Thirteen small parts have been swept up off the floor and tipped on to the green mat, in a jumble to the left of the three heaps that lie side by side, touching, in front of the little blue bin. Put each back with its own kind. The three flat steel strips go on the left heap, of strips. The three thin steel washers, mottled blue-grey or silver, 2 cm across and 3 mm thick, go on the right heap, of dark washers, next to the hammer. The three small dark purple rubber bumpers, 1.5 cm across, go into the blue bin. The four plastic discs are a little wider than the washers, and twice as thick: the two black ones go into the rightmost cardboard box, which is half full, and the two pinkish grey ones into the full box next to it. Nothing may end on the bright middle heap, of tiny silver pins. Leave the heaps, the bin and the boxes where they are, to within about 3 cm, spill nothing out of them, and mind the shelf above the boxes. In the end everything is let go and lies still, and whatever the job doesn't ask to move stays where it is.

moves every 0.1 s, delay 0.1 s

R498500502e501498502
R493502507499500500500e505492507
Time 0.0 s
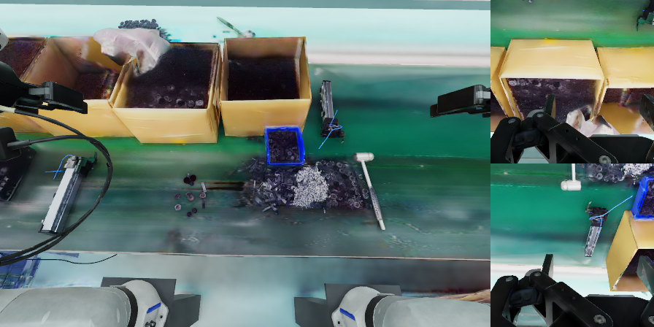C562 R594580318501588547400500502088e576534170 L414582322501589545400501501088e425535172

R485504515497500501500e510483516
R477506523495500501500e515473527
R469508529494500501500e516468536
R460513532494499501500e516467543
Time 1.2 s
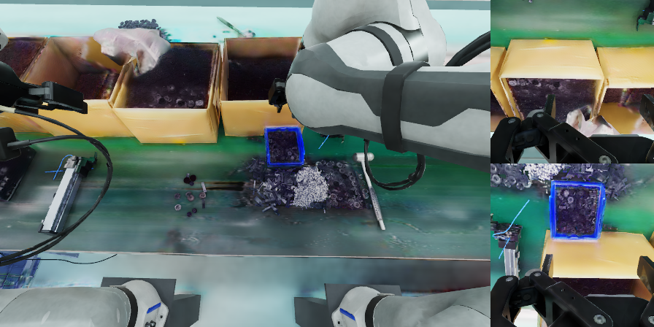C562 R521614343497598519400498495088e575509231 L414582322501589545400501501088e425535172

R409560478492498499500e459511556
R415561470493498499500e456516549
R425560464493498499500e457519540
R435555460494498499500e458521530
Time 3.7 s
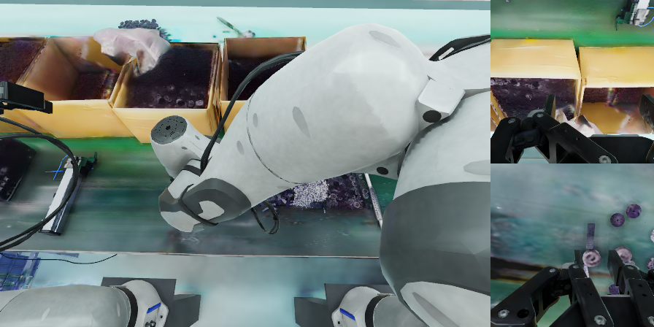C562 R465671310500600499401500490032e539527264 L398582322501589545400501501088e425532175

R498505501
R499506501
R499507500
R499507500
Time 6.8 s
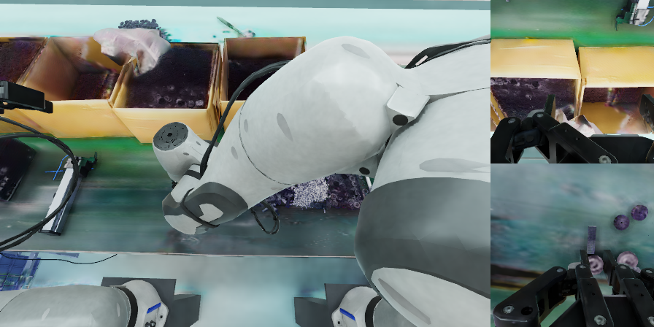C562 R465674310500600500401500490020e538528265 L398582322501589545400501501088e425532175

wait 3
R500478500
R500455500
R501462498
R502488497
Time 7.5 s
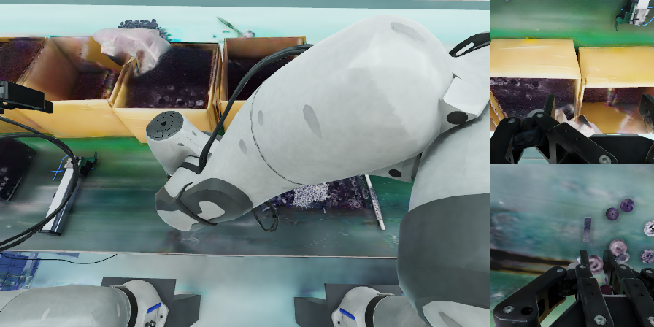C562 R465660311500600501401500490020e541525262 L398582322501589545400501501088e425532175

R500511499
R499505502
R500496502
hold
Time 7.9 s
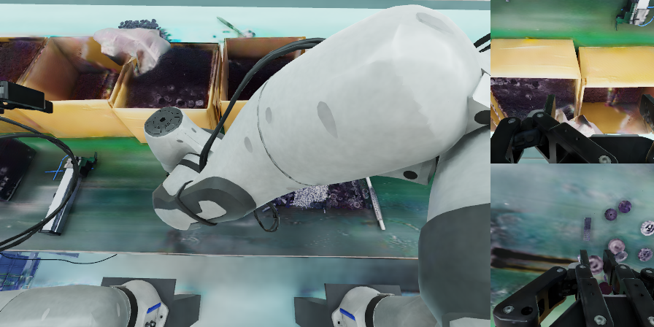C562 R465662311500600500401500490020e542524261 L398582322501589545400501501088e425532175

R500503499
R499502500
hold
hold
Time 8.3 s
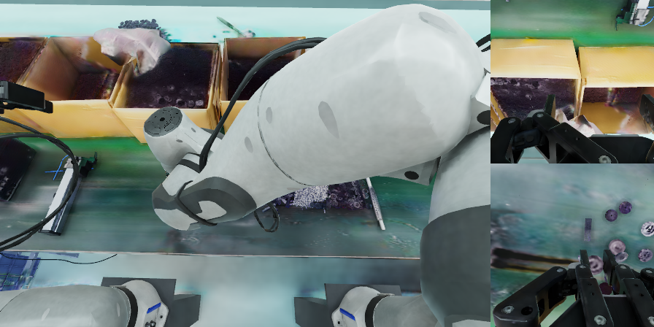C562 R465663310500600500401500490020e543523261 L398582322501589545400501501088e425532175

hold
R496485518505500501490
R492469536510499501490
R492460546513500501490
R492463541512500500490
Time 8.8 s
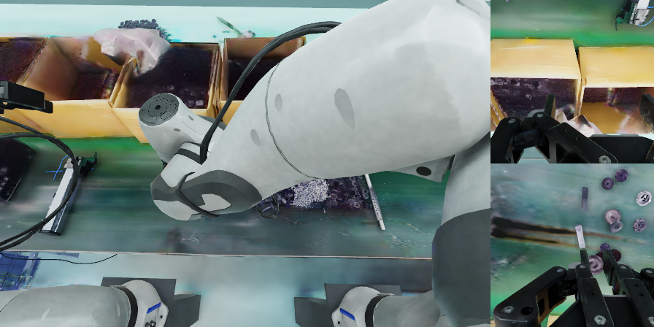C562 R462652323498599512401499489020e544522260 L398582322501589545400501501088e425532175

R492466541512500501490
R492464543512500501490
R492463542512500501490
R491464540512500500490
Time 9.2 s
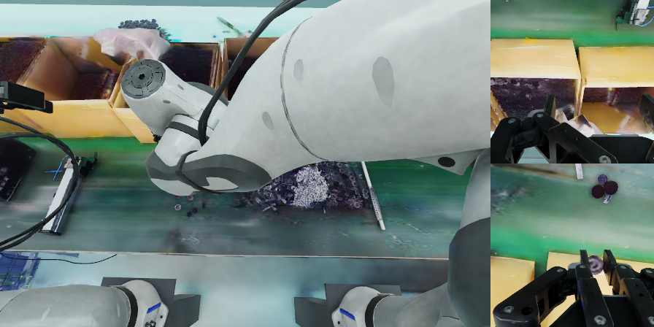C562 R458635343495595531401499488020e545522259 L398582322501589545400501501088e425532175

R491465542512500500490
R491466544512500501490
R492477540509500501490
R492486534507500501490
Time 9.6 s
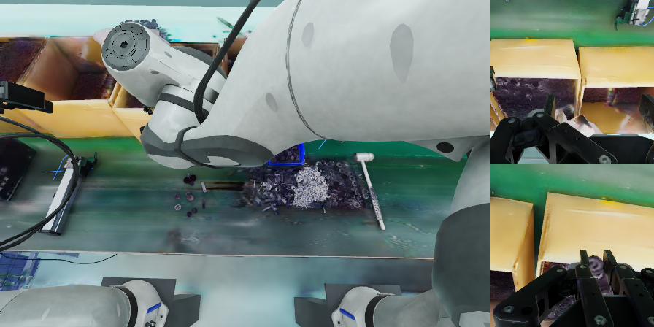C562 R455623358494590544401500487020e544523261 L398582322501589545400501501088e425532175

R492500530503500500490
R493508530
R497514530
R498514530
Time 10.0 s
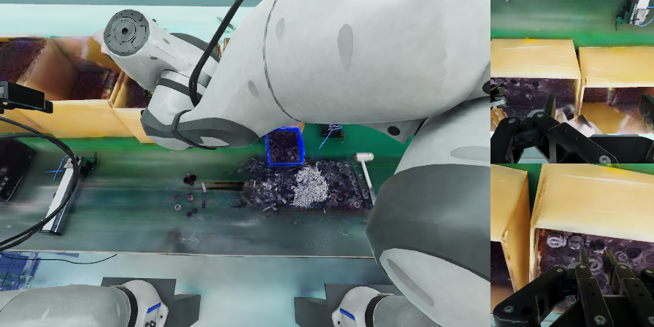C562 R453626371495588546401500488020e540528267 L398582322501589545400501501088e425532175

R500514528
R499517527
R498510515500500500514
R498501505500500500512
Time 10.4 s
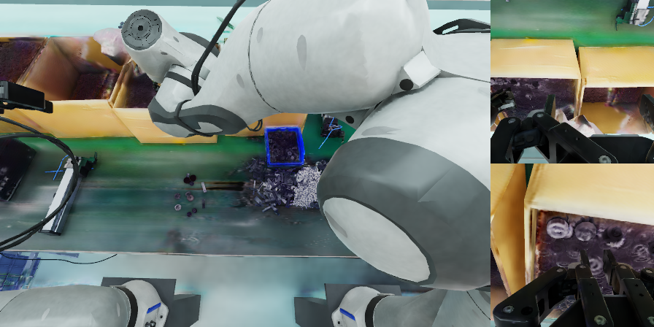C562 R454633381494588546401500488020e537534273 L398582322501589545400501501088e425532175

R499495497500500500512
R501497498500500500505
R500491483
R498481468
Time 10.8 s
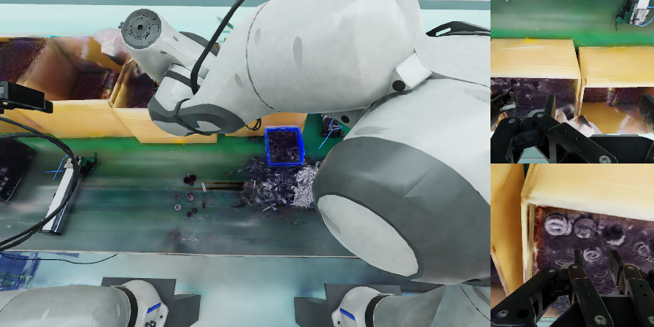C562 R453629377494588547401500487032e538532270 L398582322501589545400501501088e425532175

R499479463
R502487473
R502496485
R501498492
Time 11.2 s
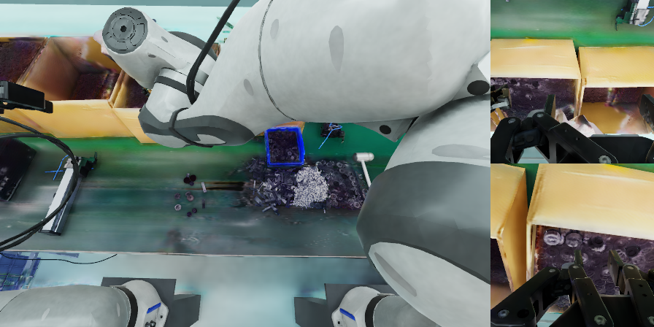C562 R452624367494588546401500487032e540527265 L398582322501589545400501501088e425532175

R500496491
R501497491
R501497490
R501496490
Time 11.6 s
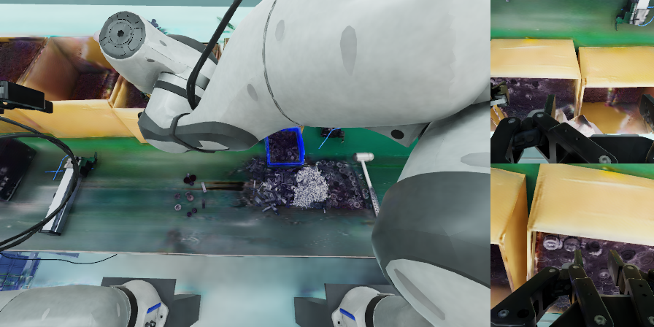C562 R452623364494588546401500487032e541526263 L398582322501589545400501501088e425532175

R501497493
R500498492
R500498492
R501497494
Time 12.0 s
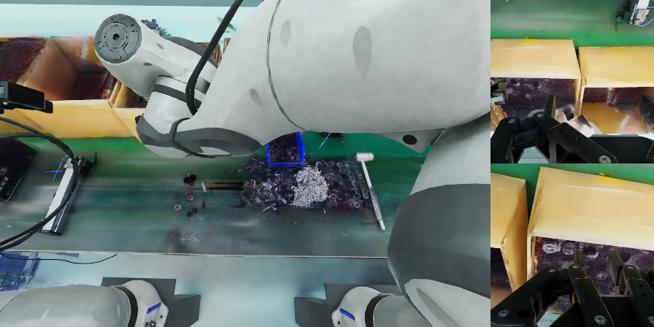C562 R452623361494588546401500487032e542524262 L398582322501589545400501501088e425532175

R502498497
R502499499
hold
hold
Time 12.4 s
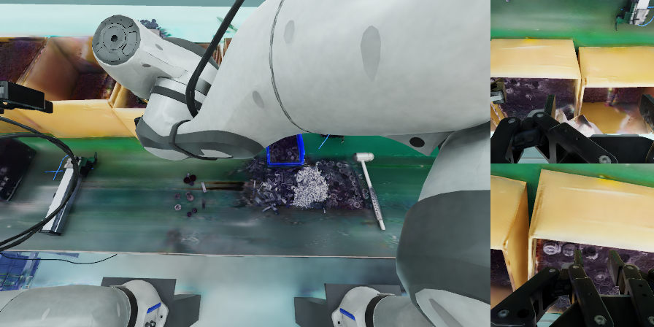C562 R452623360494589546401500487032e541525261 L398582322501589545400501501088e425532175

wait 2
R496515484496500500500e497502501
R486551445485500499500e491507503
R479588397473501498500e484512506
R481598371468501497500e481516508
R492578378471502497500e486513507
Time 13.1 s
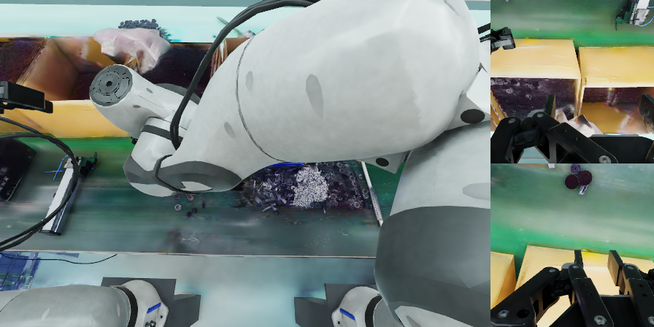C562 R446653323498599516401500488032e537527262 L398582322501589545400501501088e425532175

R499544418481501498500e493507505
R500513470492500499500e499502503
hold
R500498503
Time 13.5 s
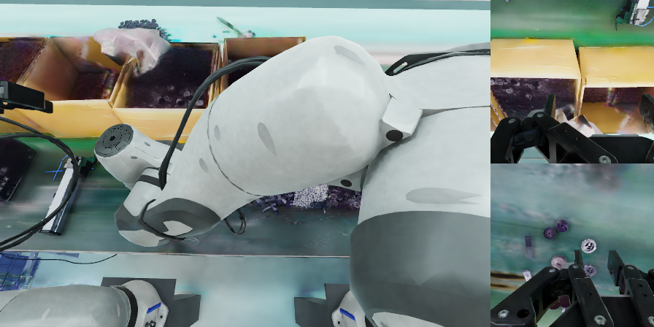C562 R446664303501600500401501489032e534530263 L398582322501589545400501501088e425532175

R498500498
R499500498
hold
hold
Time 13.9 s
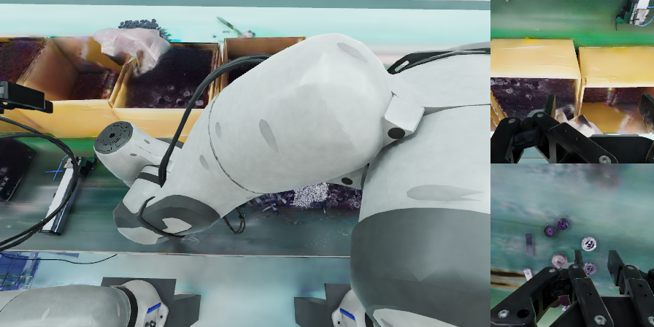C562 R446664303501600500401501489032e534530264 L398582322501589545400501501088e425532175

hold
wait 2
R500515500
R501530499
R501530500
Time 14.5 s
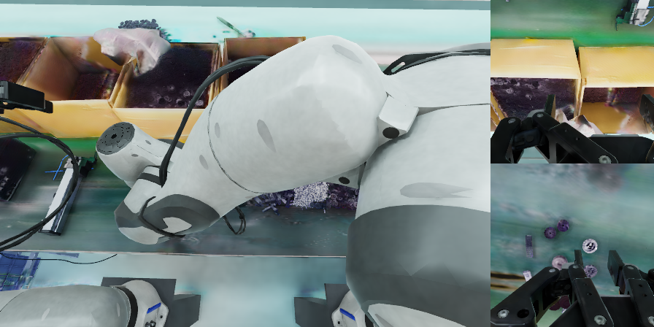C562 R447669302501600499401501489032e533532265 L398582322501589545400501501088e425532175

R499516502
R499503502
R500503501
R501505500
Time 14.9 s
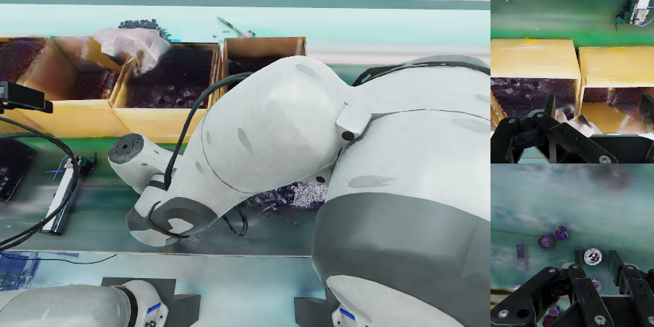C562 R447674302501600499401500489032e531535267 L398582322501589545400501501088e425532175

R500503501
hold
R500501501501501500469
R500501501501501500469
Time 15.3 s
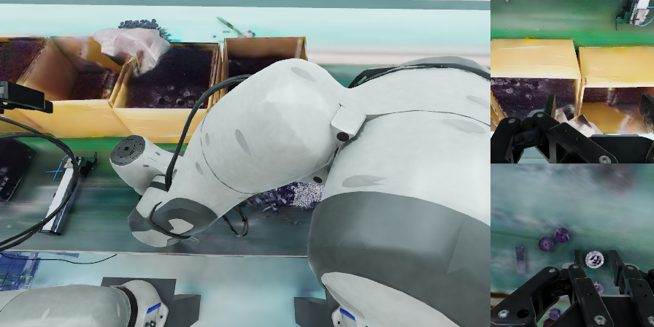C562 R447675302500600499401500490030e530535267 L398582322501589545400501501088e425532175

R500501500501500500471
R500501500501500500480
R500501500500500500482
R501501500500500500482
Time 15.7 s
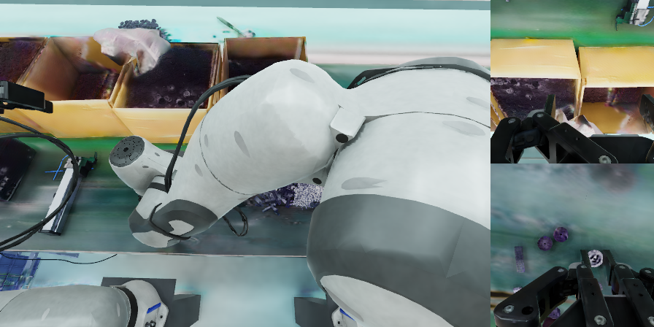C562 R446675303500600500401500490019e531534266 L398582322501589545400501501088e425532175

R501501500500500500482
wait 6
R501478500
R501456500
R501460499
R502484497
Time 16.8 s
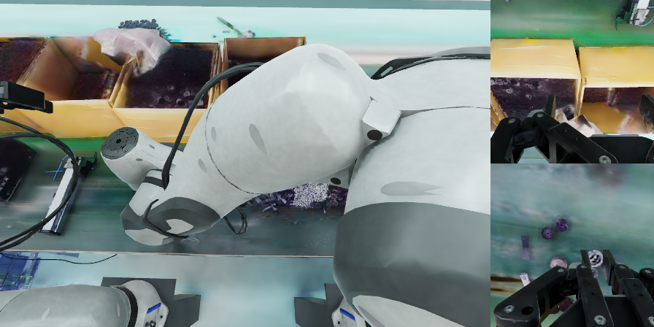C562 R447662303501600501401501490019e533531265 L398582322501589545400501501088e425532175

R500508499
R498503501
R499494501
R500495500
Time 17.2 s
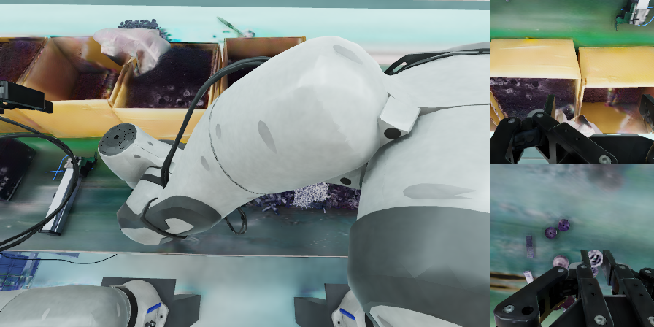C562 R447664302500600500401500490019e534530264 L398582322501589545400501501088e425532175

hold
hold
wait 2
R506499505500501500490e503498501
R524495520500506500490e513492502
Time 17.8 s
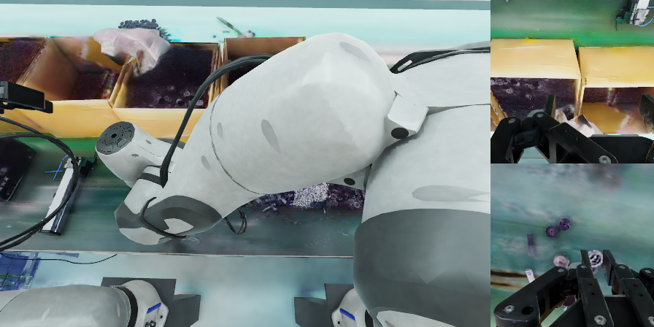C562 R447664303501600500400501490019e537528264 L398582322501589545400501501088e425532175

R553490539500512500490e527483501
R581484552501518500490e540476498
R603483552501522499490e548472492
R619483545501525499490e551472484
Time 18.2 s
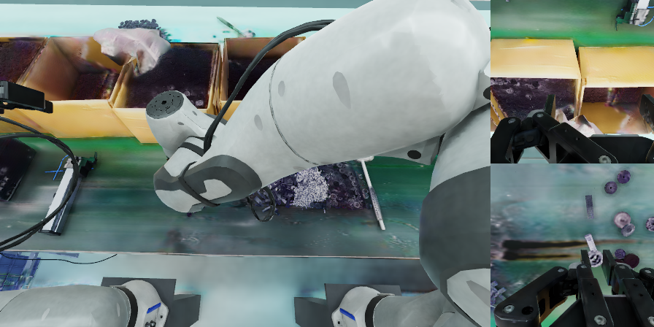C562 R478659323502600500401502516019e549522262 L398582322501589545400501501088e425532175

R631485533500528500490e552473474
R637487516501530501490e549475464
R634490497501530501490e542479456
R623493480501530501490e533484451
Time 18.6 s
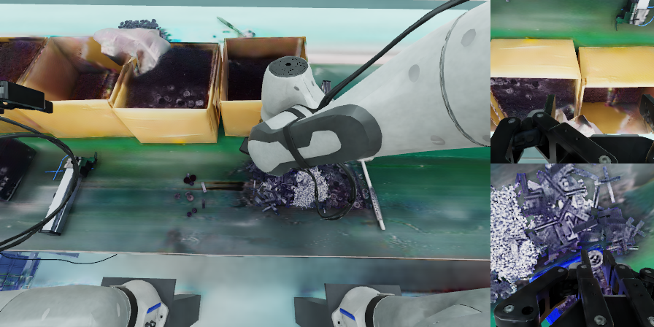C562 R535653332503600500418502557019e568512251 L398582322501589545400501501088e425532175

R607496467500528501490e523489451
R587500462501525502490e514493454
R565502462501521502490e506497460
R544503469501515501490e501499470
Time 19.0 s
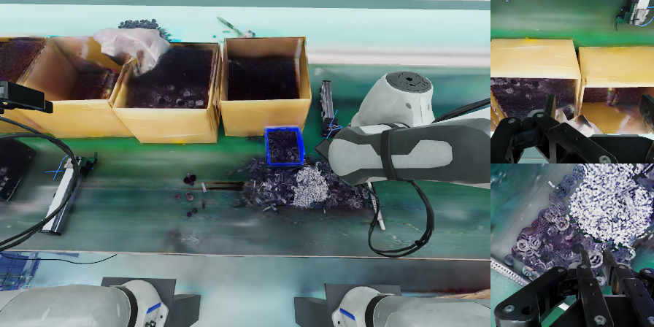C562 R574653317500600500446501584019e576508234 L398582322501589545400501501088e425532175

R523501481500508501490e500500482
R507500494501503500490e500500493
hold
hold
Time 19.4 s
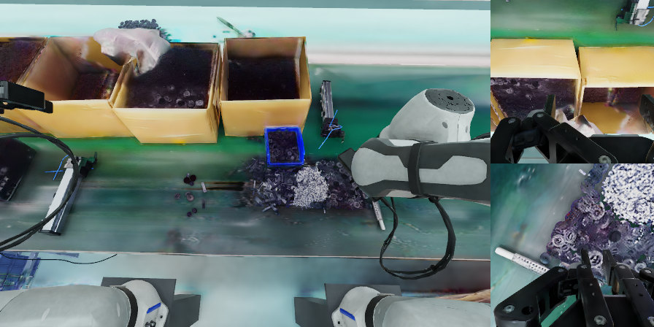C562 R580654313500600500452500588019e576508228 L398582322501589545400501501088e425532175

hold
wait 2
R500515499
R500530499
R500531501
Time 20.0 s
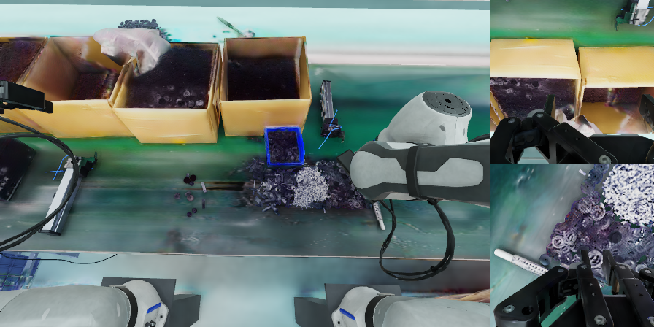C562 R580659312500600500452500588019e577509233 L398582322501589545400501501088e425532175

R500529503
R501528502
R501527500
R501514502500500500514
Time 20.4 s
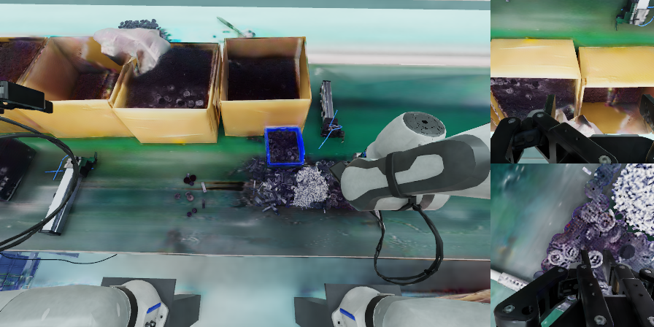C562 R580671312500600500452500588019e578510248 L398582322501589545400501501088e425532175

R501498503500500500512
R500496501499500500512
R500500499499500500506
R499484500
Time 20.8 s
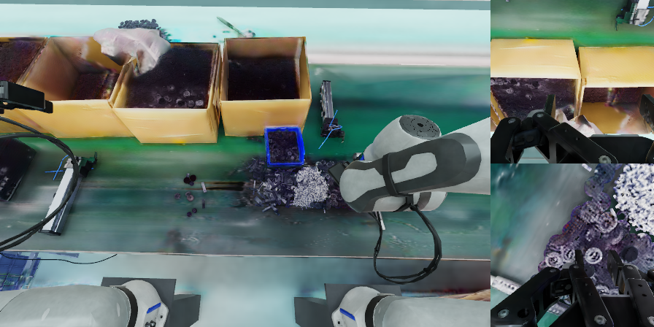C562 R580670313500600500452500588031e578510247 L398582322501589545400501501088e425532175

R500467500
R500453499
R499456497
R499478498
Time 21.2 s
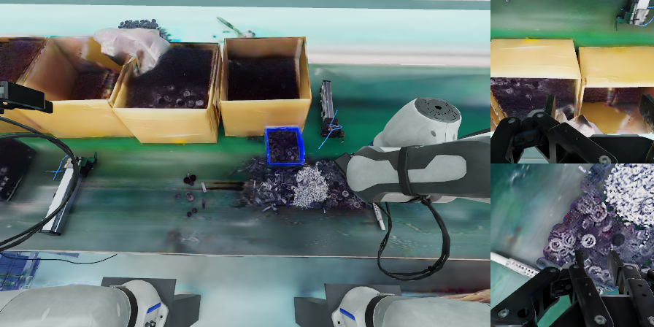C562 R580655313501600500452500588031e577508233 L398582322501589545400501501088e425532175

R499494499
R500503500
hold
hold
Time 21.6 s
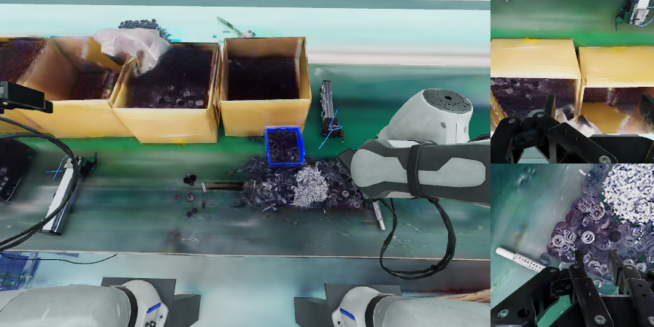C562 R580653313501600500452500588031e576508228 L398582322501589545400501501088e425532175

hold
hold
R496500503500499501500e501500503
R484498514500494500500e501500511
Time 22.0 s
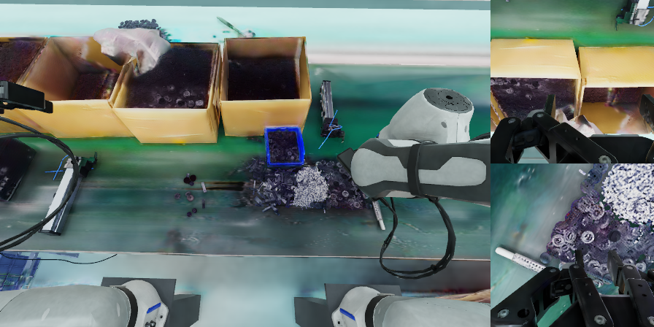C562 R579653313500600500452500588031e576508230 L398582322501589545400501501088e425532175

R466497528500488500500e500500524
R446496539499483499500e497502536
R428497542499479499500e492505544
R410499541499475499500e484508548
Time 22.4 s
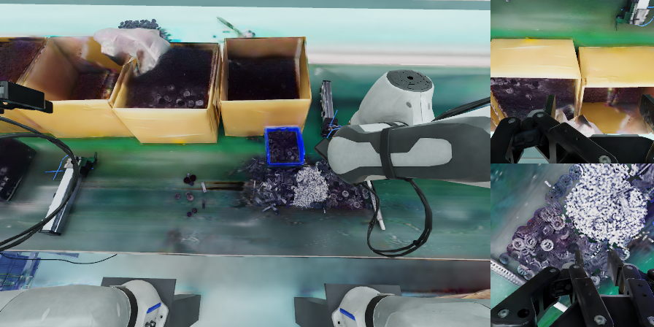C562 R553651329501600500428500569031e572510243 L398582322501589545400501501088e425532175

R394502534500473500500e475513549
R381506523499472500500e466518548
R372509508499472500500e456522542
R370512492500472499500e448526533
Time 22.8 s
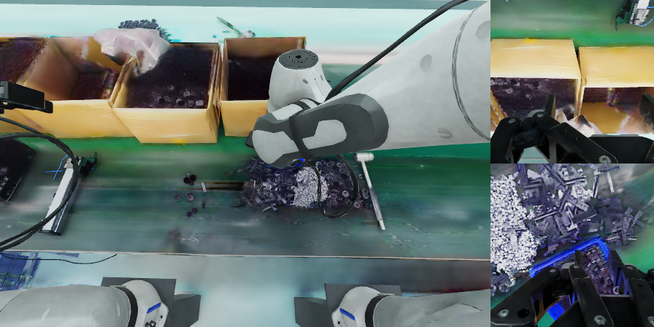C562 R508654335500600500407500537031e561516258 L398582322501589545400501501088e425532175

R377515478500474499500e448529524
R389517467500477499500e449530515
R402517460500480500500e453529507
R422514461500483500500e461525501
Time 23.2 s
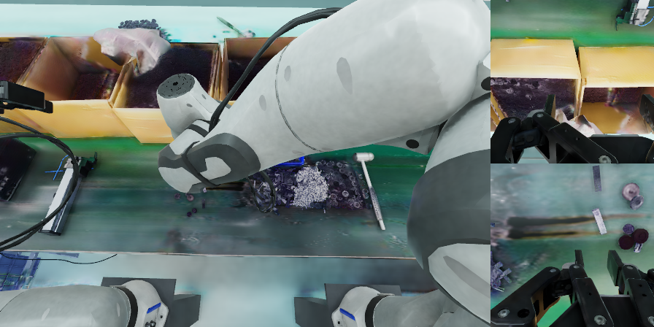C562 R456661319500600500400500498031e540528265 L398582322501589545400501501088e425532175

R445511468500488500500e472519498
R470506483500494500500e484512499
R490502496e495504500
hold
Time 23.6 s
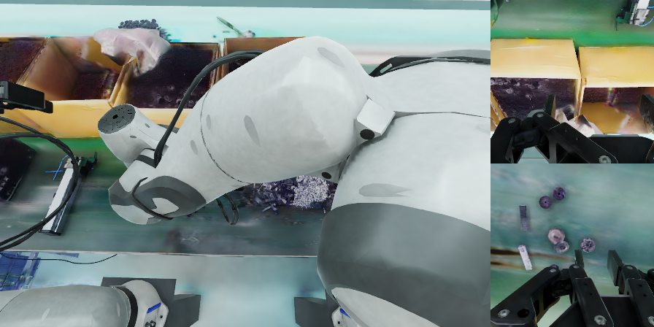C562 R444664312500600499401500490031e532533265 L398582322501589545400501501088e425532175

R501499502
hold
hold
R500515499
R500530499
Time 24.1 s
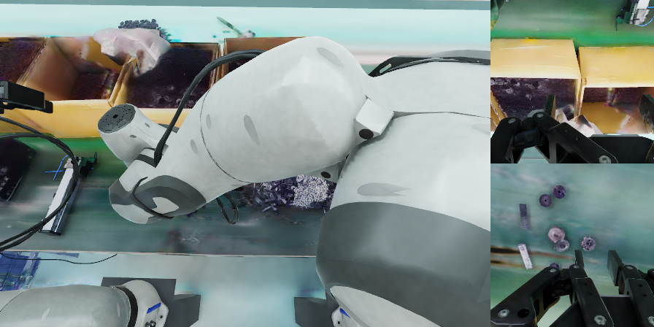C562 R445665312500600499401500490031e531534266 L398582322501589545400501501088e425532175

R499530500
R498516502
R499503501
R500504500
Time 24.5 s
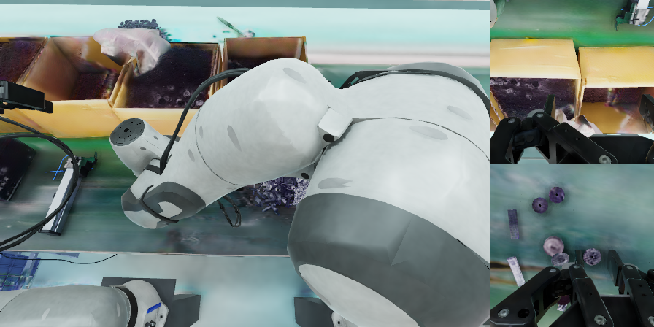C562 R444673312500600499401500490031e528538268 L398582322501589545400501501088e425532175

R500506500
R499503502
R499502501
R499501501501500500470
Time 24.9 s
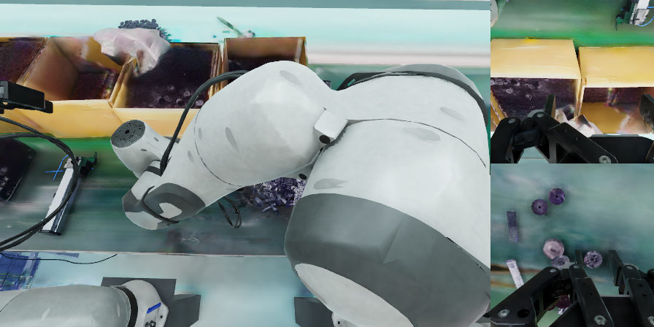C562 R444674312500600499401500490031e528538268 L398582322501589545400501501088e425532175

R499502501501500500470
R499501501501500500472
R500501501500500500481
R500501501500500500482
